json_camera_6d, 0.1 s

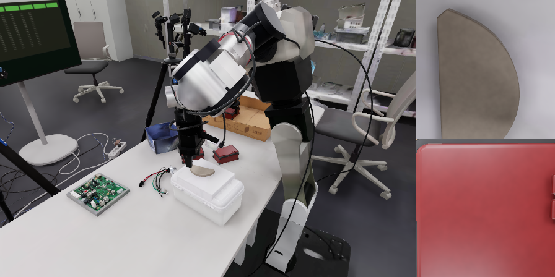R 131 -176 1578, 6 66 75, 86 35 -38, 87. L -56 69 916, 7 86 51, -32 50 -80, 66. Camera 745, 0 -85 -53
{"right": {"position": [0.131, -0.176, 1.578], "rotation": [0.513, -0.665, 0.544, 0.856, 0.351, -0.378], "gripper": 0.087}, "left": {"position": [-0.056, 0.069, 0.916], "rotation": [0.946, 0.111, -0.305, -0.318, 0.504, -0.803], "gripper": 0.066}}

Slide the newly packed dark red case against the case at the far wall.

{"right": {"position": [0.146, -0.189, 1.589], "rotation": [0.532, -0.537, 0.655, 0.838, 0.444, -0.317], "gripper": 0.088}, "left": {"position": [-0.056, 0.069, 0.916], "rotation": [0.946, 0.110, -0.305, -0.317, 0.505, -0.803], "gripper": 0.066}}
